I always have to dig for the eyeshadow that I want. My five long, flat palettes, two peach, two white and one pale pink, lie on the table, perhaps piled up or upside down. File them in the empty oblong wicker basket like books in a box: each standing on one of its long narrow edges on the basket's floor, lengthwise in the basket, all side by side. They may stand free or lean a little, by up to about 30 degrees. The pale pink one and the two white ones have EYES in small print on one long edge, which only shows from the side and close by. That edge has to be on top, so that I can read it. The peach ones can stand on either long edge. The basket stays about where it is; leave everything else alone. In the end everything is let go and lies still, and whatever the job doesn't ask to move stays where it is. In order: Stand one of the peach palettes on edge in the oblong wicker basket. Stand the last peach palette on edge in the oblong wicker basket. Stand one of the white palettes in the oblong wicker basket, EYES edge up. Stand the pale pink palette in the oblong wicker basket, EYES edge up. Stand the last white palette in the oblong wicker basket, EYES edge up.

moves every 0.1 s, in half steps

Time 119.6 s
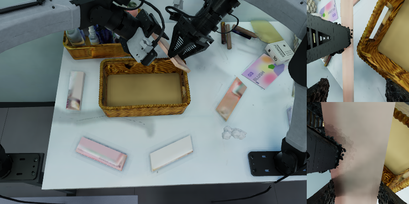C566 R519639343443570458564571531047 L509639352572569504438567459063

L507494521508492498500
L507494521508492498500
L505494521506492499500
L504496518506492499500
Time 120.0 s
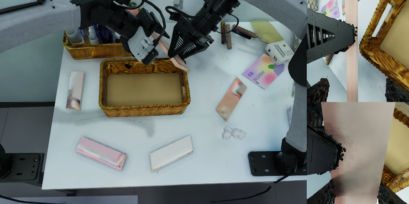C566 R519639343443570458564571531047 L510638353572569506438567459063

L503498514504494499500
L502500508
hold
hold
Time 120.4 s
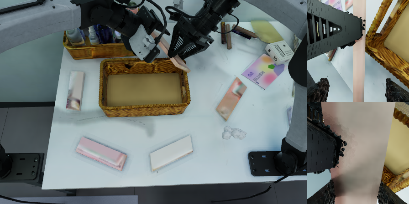C566 R519639343443570458564571531047 L510638355572569509440569459063

L500504498
L499504496
L499504496
L499504496
L500502498
L500504498
L500504498
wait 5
L500502498500500500460
L500500498500500500460
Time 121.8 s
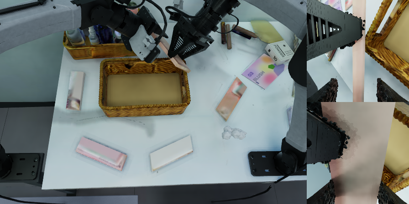C566 R519639343443570458564570531047 L511638355572569509440569459034

L500500498500500500463
L498502499498500500483
L498502499498500500492
hold
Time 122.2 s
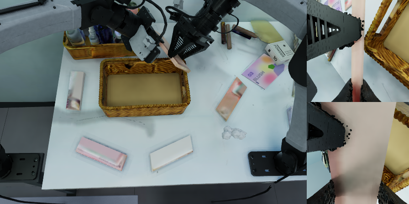C566 R519639343443570458564570531047 L511638355572569509440568459010

hold
hold
R500500500500500500525
R500500500500500500525
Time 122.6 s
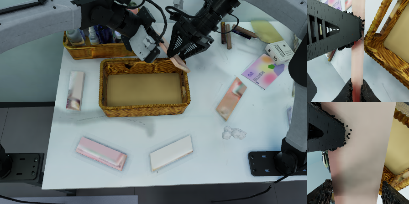C566 R519639343443570458564570531063 L511638355572569509440568459010

R500500500500500500515
hold
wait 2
R521486511499504496500
R542472523500506490500
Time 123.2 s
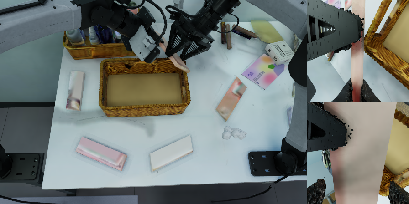C566 R519638344443570458564570531071 L511638355572569509440568459010

R572476518507528476500 L487506497489484507500
R598492507512548464500 L475512498477468514500
R619514471509562453500 L459514491466448522500
R619520463515568451500 L450510487462436530500
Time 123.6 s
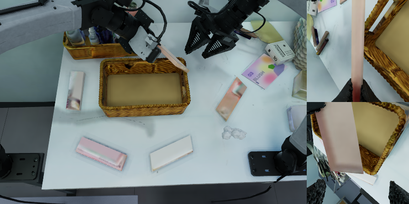C566 R534633341447581474579558520071 L508642354566574510443558442010

R616536468518574448500 L444502481458426533500
R614550477518578446500 L441488477459422535500
R604564489520582446500 L442472481462420532500
R598572499524586445500 L444468483464420531500
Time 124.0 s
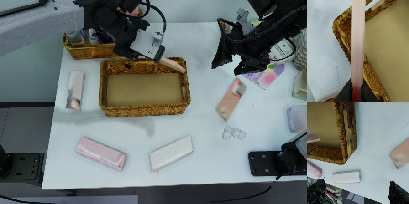C566 R552637332464593498593536492071 L501644350549586511460534415010

R583580503524586447500 L446480482464424531500
R576582507527586448500 L448494480462428532500
R562584512525578451500 L455508482466438531500
R554586512526572455500 L457514484470446530500
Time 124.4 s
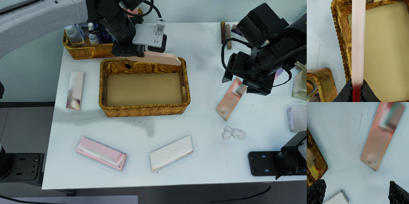C566 R562648327489599514591515462071 L496643347535593508488513402010

R542578513521558460500 L464508486477456526500
R536572512518546465500 L471502489482464521500
R527560510511530471500 L478496495490476517500
R521558503504516472500 L486494501497486511500
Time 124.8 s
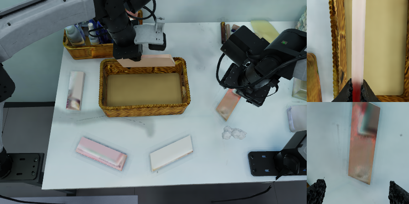C566 R565656326504598519584507446071 L494645346528596503503502400010

R517544502501510479500 L488492503500492510500
R515534505502506483500 L488490503504496507500
R516526506503504485500 L491488504504498507500
R515526505503502485500 L491488504506498507500
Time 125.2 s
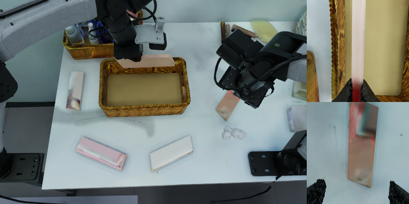C566 R565658326507598519582505444071 L494646346527596502506500400010

R517526504501500485500 L491488504506500507500
R517526502501500485500 L491490504505500505500
R513520503501500487500 L494494501
R507512502502500491500 L496496501
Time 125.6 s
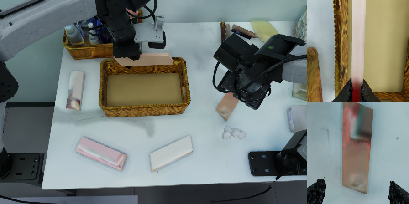C566 R567661327513597519582501443071 L493644346524597504507502400010

R503504503
L502496500
hold
hold
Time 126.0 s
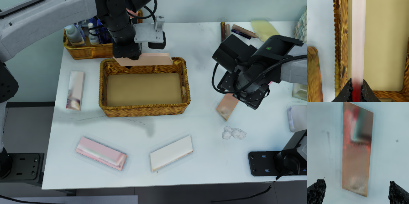C566 R567661327514597521582500443071 L493644346523597504507503400010

hold
hold
R499510496498500500485 L501510504
R497520497498502500485 L499522506
R493534496498502500491 L497546511
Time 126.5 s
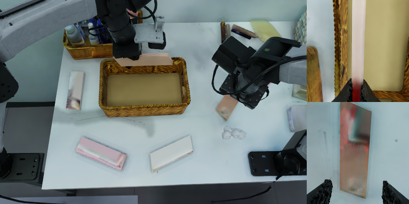C566 R568663327515597520582499443057 L492645346523597504506502400010

R487542497 L494568516
R485546497 L496574519
R484544500 L501570522503500495500
R484538504503502505500 L504564526504498493500
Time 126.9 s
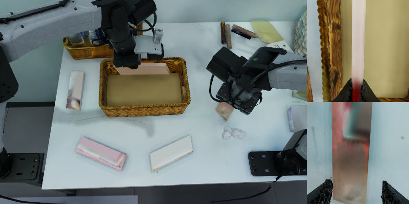C566 R567671325517597518582497443056 L491656345521598502506501400010

R485536506503502505500 L504566524504498493500
R485530506503502505500 L503560522504498493500
R487526505503502505500 L503556520505500495500
R489514505 L503550520505500495500
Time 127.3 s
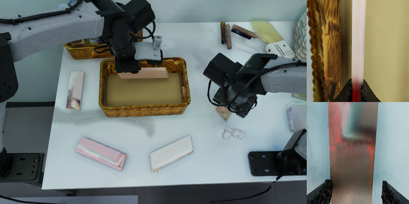C566 R567676325516597519581498442056 L492662346522598503506501400010

R491506504 L500550518
R494504501 L498552517
R494502501 L495554515
R496502499 L493544514
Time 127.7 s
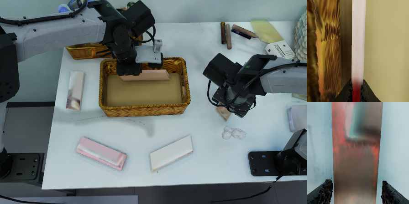C566 R566676326515597520581500442056 L493667347523597504505503400010

L493534514
L493526514
L491524513
L490524511
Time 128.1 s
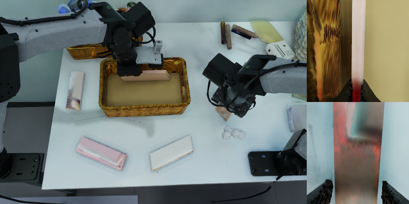C566 R566676326515597520581500442056 L493668347524597504505503400010

L490524511
L492522508
L495514505
L498508500
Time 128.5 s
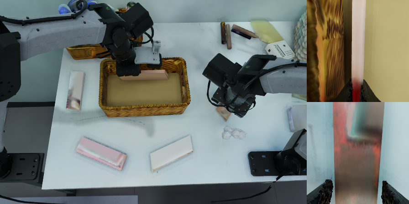C566 R566677326515597520581500442056 L492670348524597504506503400010

L498508500
L498508500
R500504498 L498508500
R500506498 L498508500
R500506500498500500485 L498504500498500500504
R498504500498500500485 L498500500
R504476491493496498492 L490486494495498503500
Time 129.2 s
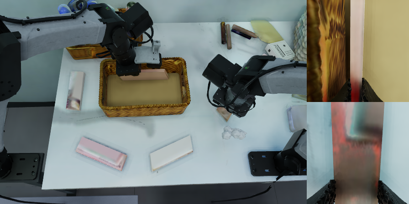C566 R566677326515597520581499442047 L492670349524597505506503400012

R513452478488492495494 L484470483492498508500
R494418477485476506494 L483444479492502508500
R471388482486460520494 L485420479494502508500
R445368493491444539504 L505384486503516497500
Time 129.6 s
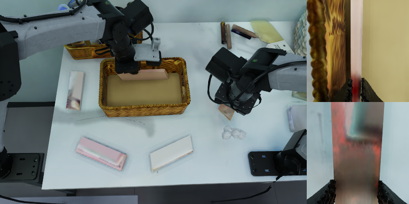C566 R564670324512598516585499447047 L491667348522597503506502400012

R436366491491434549500 L520358491514528488500
R433372487493428555500 L547354481533552476500
R429374488496426561500 L566360468547572464500
R422384492499422566500 L571368446552584461540
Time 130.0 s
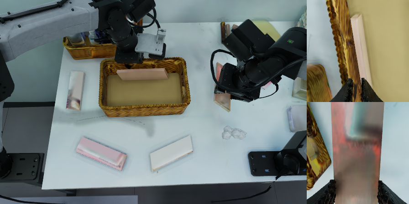C566 R553651324478597512594525477047 L496653349532594511484516403022

R418390493505420571500 L577372436553588456540
R419408495507420572500 L577378434551588455531
R419416497510422576500 L575382435551588455511
R423428504511430573500 L571386436547584456505
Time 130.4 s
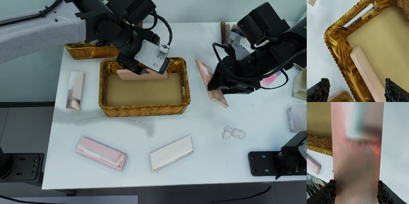C566 R546644322453588497588547501047 L504644343548587514455538419061

R425440514514436569500 L569386434545580456500
R434452518514448560500 L557392439538568460500
R443458520515456552500 L548400443530558464500
R456462523512470542500 L535410450522542470500
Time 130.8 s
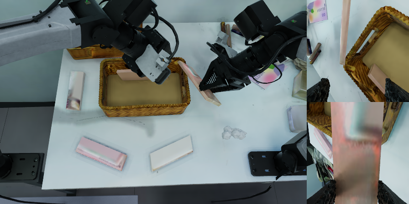C566 R539644322437575481573566519047 L512637337563577509438557447062

R465468525511480530500 L527420457513528476500
R473464525512488526500 L517428461507520480500
R477458524514492523500 L514432464504514483500
R479456524514494523500 L510432467504512483500
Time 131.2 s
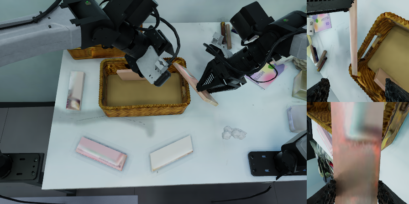C566 R538645322435573477569569522047 L514636336565575508436560453062

R481456523513496521500 L509434469502510483500
R481458523513496520500 L511434469502510483500
R481458523513496520500 L511434469502510483500
R484462520512496518500 L508440473503508485500
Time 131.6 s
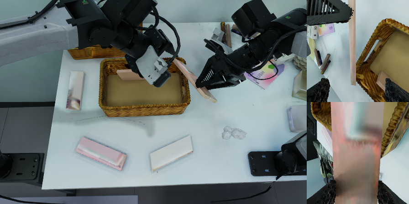C566 R537643323433571478567571524047 L514633334567574506436562454062

R488476511507496513500 L506456484501504487500
R495488503504498507500 L505478495501502494500
R498494500 L504496501
L503504503
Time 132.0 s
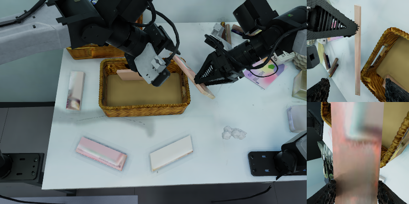C566 R535640325429567479562574527047 L515627332571570505439566457062

L501504504
L501504504
L501504504
L501504504
L501504504
L501506504
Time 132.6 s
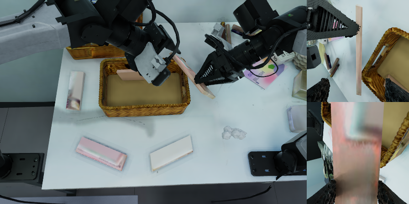C566 R535640325429567479562574527047 L515626332572569505439567457062

L500508502
L500510502
L499510502
L500510502
L500510502
L499510502
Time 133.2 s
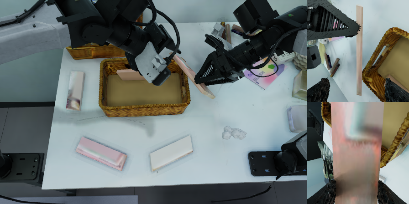C566 R535640325429567479562574527047 L515626332572569505439566457062

L498508500
L498504500
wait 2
L507508502500496500500
L518512506
L532524505502494500500
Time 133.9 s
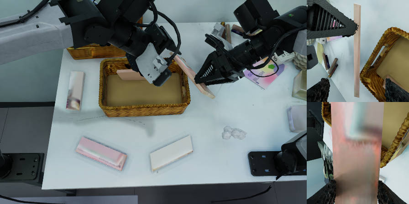C566 R535640325429567480562574527047 L516628332571570505438565456062

L546530503502494500500
L552532504503494497500
L556528509505496495500
L547524515507496494500
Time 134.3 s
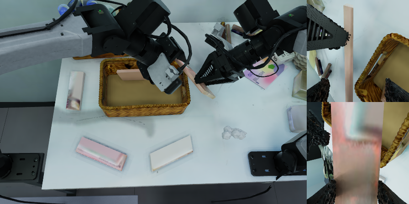C566 R535640325429567480562574527047 L522637331569572503436563455062

L543518518507496494500
L533512517505496495500
L528506516505496495500
L521498511505496495500
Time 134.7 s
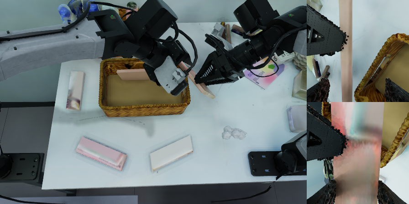C566 R535640325429567480562574527047 L526641332569573503436563455062

L517492510505496495500
L514490507505496495500
L512490507505496495500
L512492507505496495500
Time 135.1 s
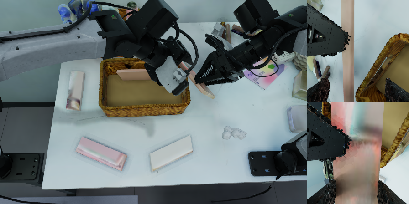C566 R535640325429567480562574527047 L526641333569572504436563456062

L512492505505496495500
L510494506503496497500
L505496503
hold
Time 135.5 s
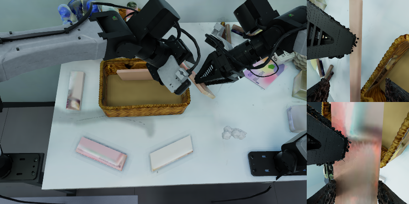C566 R535640325429567480562574527047 L527640333570571506438565456062

hold
hold
hold
hold
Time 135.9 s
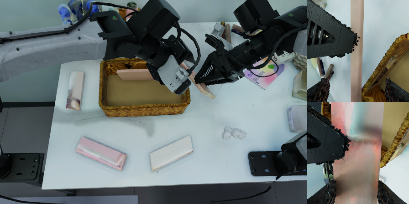C566 R535640325429567480562574527047 L527640334570571506438565455062

L500500500500500500460
L500500500500500500460
L500500500500500500463
L500500500500500500483
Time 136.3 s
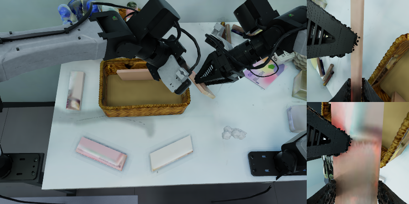C566 R535640325429567480562574527047 L528640334570571506438565456011

L500500500500500500493
hold
hold
hold
R500500498500500498525
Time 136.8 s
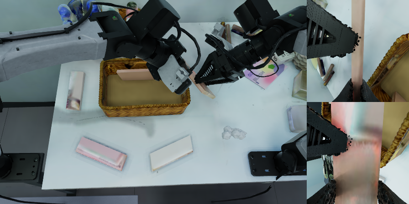C566 R535640325429567480562574527047 L528640334570571507438565456009

R500500498500500498525
R500500498500500498516
hold
hold
hold
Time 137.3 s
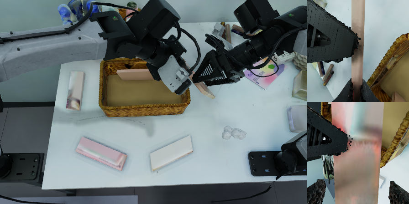C566 R535640325429567480562574527071 L528640334570571506438565455009

R527488492501490496500
R554476483502482493500
R576468482521466487500 L482506500488486509500
R588470479537452481500 L461514501476472518500
